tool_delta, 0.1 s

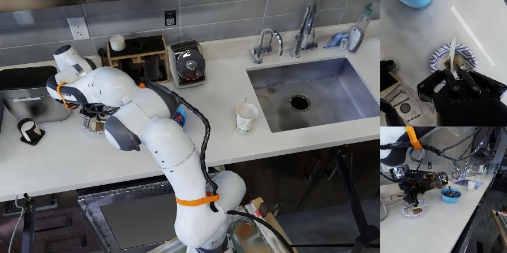R -385 1147 917, 20 97 -11, -50 1 -87, 23. Camera 1197, 0 80 60, 100 0 0

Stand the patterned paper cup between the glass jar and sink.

R566495471502491506508
